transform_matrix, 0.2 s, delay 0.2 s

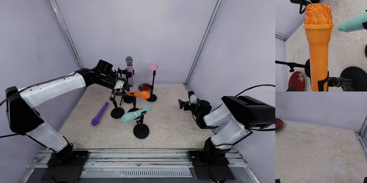R 367 -379 120, 98 10 -17, 12 -99 12, 95. L 275 56 292, 9 -84 -53, -75 30 -60, 53. Camera -167 3 662, 76 0 -65, 0 -100 0
right matrix: 0.155 0.118 0.981 0.367 0.134 -0.986 0.098 -0.379 0.979 0.117 -0.168 0.120; gripper: 0.095
left matrix: -0.660 -0.746 0.090 0.275 -0.452 0.298 -0.841 0.056 0.601 -0.595 -0.533 0.292; gripper: 0.053

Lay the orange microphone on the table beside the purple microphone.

right matrix: 0.154 0.119 0.981 0.367 0.134 -0.986 0.098 -0.379 0.979 0.117 -0.168 0.120
left matrix: -0.661 -0.743 0.103 0.276 -0.457 0.291 -0.840 0.037 0.595 -0.603 -0.532 0.283; gripper: 0.092
